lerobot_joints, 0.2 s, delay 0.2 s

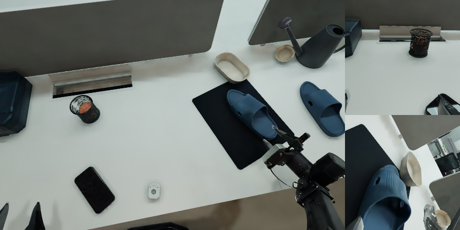R joints -51 101 53 16 -68 -87, 372 -516 144, 91 33 -24, 38 -45 81, 51. L joints -1 2 2 -5 4 -2, 246 283 154, 99 -9 -14, -9 -100 4, 87. Camera 209 -153 761, 41 -6 -91, -13 -99 0
{"right_j1.pos": -51.2, "right_j2.pos": 101.5, "right_j3.pos": 53.4, "right_j4.pos": 15.7, "right_j5.pos": -68.0, "right_j6.pos": -87.2, "right_grip.pos": 58, "left_j1.pos": -1.4, "left_j2.pos": 2.4, "left_j3.pos": 1.7, "left_j4.pos": -4.9, "left_j5.pos": 4.3, "left_j6.pos": -1.5, "left_grip.pos": 100}

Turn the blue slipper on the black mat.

{"right_j1.pos": -50.1, "right_j2.pos": 121.3, "right_j3.pos": 89.1, "right_j4.pos": -23.6, "right_j5.pos": -66.7, "right_j6.pos": -135.7, "right_grip.pos": 43, "left_j1.pos": -1.4, "left_j2.pos": 2.4, "left_j3.pos": 1.7, "left_j4.pos": -4.9, "left_j5.pos": 4.3, "left_j6.pos": -1.5, "left_grip.pos": 100}
